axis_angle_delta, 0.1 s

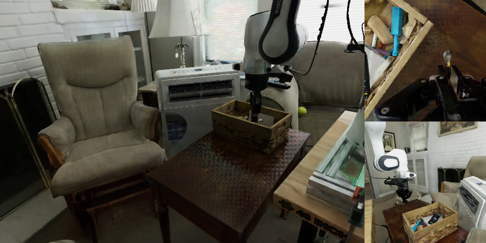R 337 22 177, -3 -2 -100, -58 81 0, 14. Camera -20 682 523, 68 -59 -44, -68 -73 -7

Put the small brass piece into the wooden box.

position: 1.2 -5.1 0.6; rotation: 0.25 -0.51 -0.83 3.1; gripper: 0.0
